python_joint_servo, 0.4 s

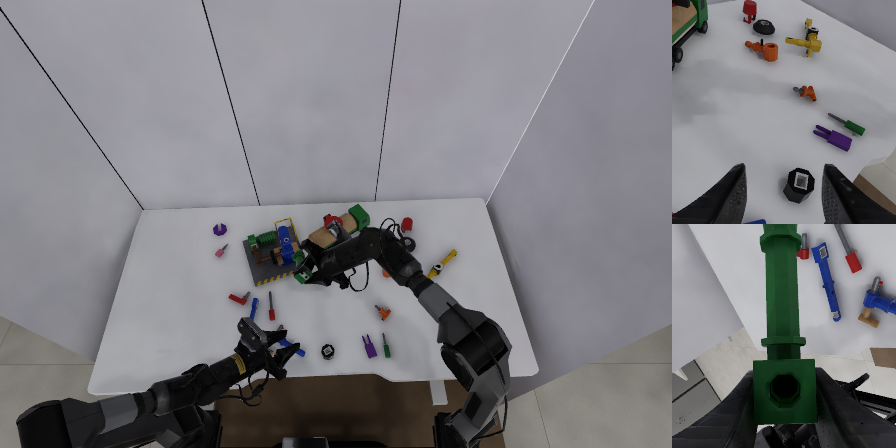R joints 37 103 -92 42 59 43, 288 57 281, 1 73 -68, -36 -64 -68, 28. L joints -54 57 -9 -9 -17 -4, 169 95 166, 55 -69 -46, -69 -69 21, 42. Camera -105 -28 1071, 56 1 -83, 2 -100 -1
right.servo_j([0.651, 1.792, -1.599, 0.734, 1.036, 0.747])
right.gripper.move(0.028)
left.servo_j([-0.949, 0.991, -0.152, -0.161, -0.302, -0.069])
left.gripper.move(0.042)

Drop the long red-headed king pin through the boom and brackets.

right.servo_j([0.699, 1.838, -1.631, 0.518, 1.029, 0.583])
right.gripper.move(0.000)
left.servo_j([-0.874, 1.118, -0.262, -0.335, -0.016, -0.055])
left.gripper.move(0.043)
